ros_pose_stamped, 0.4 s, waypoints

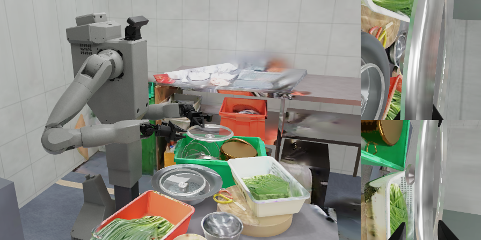R 435 -130 322, 75 61 -26, 20 16 97, 28. L 488 26 305, 65 -73 -21, 15 -15 98, 16. Base. Camera 968 -1720 1010, -31 89 -34, 94 33 0
right_pose: {position: {x: 0.4354, y: -0.1297, z: 0.3218}, orientation: {x: 0.344, y: 0.714, z: 0.551, w: 0.260}}
right_gripper: {position: 0.0277}
left_pose: {position: {x: 0.4879, y: 0.0255, z: 0.3050}, orientation: {x: 0.726, y: 0.284, z: 0.221, w: 0.586}}
left_gripper: {position: 0.0162}
base: {forward: 0.0000, left: 0.0000, turn_left: 0.000}

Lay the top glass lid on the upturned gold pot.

right_pose: {position: {x: 0.3816, y: -0.2035, z: 0.2933}, orientation: {x: 0.464, y: 0.748, z: 0.424, w: 0.215}}
right_gripper: {position: 0.0287}
left_pose: {position: {x: 0.5051, y: 0.0614, z: 0.2980}, orientation: {x: 0.718, y: 0.321, z: 0.240, w: 0.570}}
left_gripper: {position: 0.0000}
base: {forward: -0.0001, left: 0.0000, turn_left: 0.000}
